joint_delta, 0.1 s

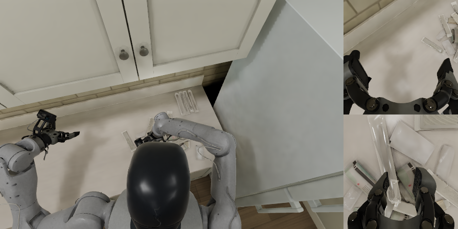R joints 28 -88 -37 -79 -12 -48 19, 372 94 53, -20 38 -91, 84 55 4, 44. L joints 111 -31 -161 -116 -7 -18 -81, 354 460 309, 76 -29 -58, -34 -94 2, 121. Camera 22 -35 1120, 47 0 -88, 5 -100 2

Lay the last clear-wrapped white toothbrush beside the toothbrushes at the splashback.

R507497500473468461485501
